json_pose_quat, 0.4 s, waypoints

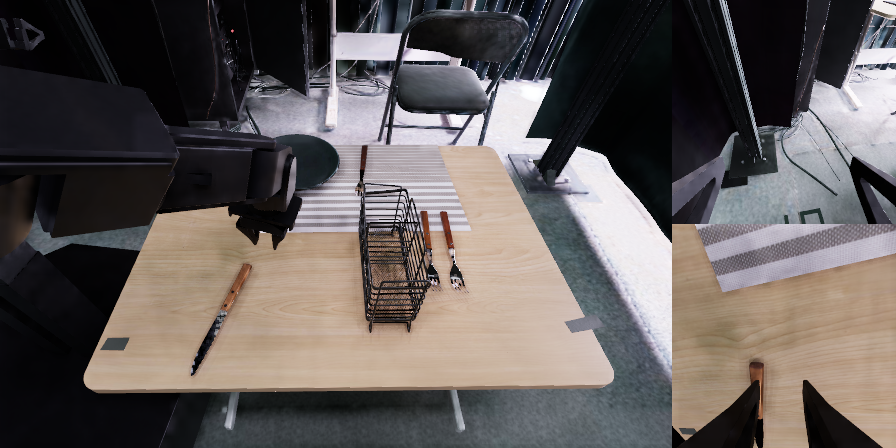R 64 -531 63, -4 13 -99, -7 -99 -13, 32. L 554 223 186, 94 -1 -35, -1 -100 2, 99. Base. Camera -303 -690 534, 67 7 -74, 12 -99 2
{"right": {"position": [0.064, -0.531, 0.063], "rotation": [0.064, -0.997, 0.034, 0.021], "gripper": 0.032}, "left": {"position": [0.554, 0.223, 0.186], "rotation": [0.012, 0.821, 0.004, 0.571], "gripper": 0.099}, "base": [0.000, 0.000, 0.000]}

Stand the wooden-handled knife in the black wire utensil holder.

{"right": {"position": [0.005, -0.498, 0.044], "rotation": [0.011, -0.996, 0.072, 0.048], "gripper": 0.034}, "base": [0.000, 0.000, -0.001]}
